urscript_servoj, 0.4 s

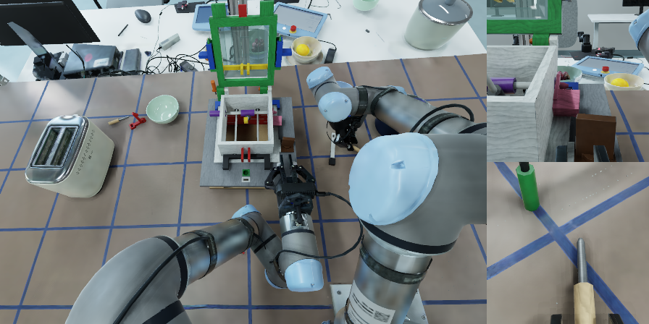R joints 88 -50 86 -101 -123 -230, 588 -400 23, -36 -53 -77, -83 56 1, 32. L joints -145 -131 -109 39 143 -17, 452 -120 203, 98 1 -21, 1 -100 3, 20. Camera 182 -28 795, 41 4 -91, -2 -100 -6
servoj([1.5412, -0.8758, 1.4938, -1.7711, -2.1428, -4.0106]) # right
rq_move(161) # right
servoj([-2.5255, -2.2782, -1.8946, 0.6868, 2.4891, -0.2914]) # left
rq_move(198) # left

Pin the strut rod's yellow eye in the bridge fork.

servoj([1.5364, -0.8798, 1.5058, -1.7828, -2.1437, -4.0133]) # right
rq_move(163) # right
rq_move(200) # left
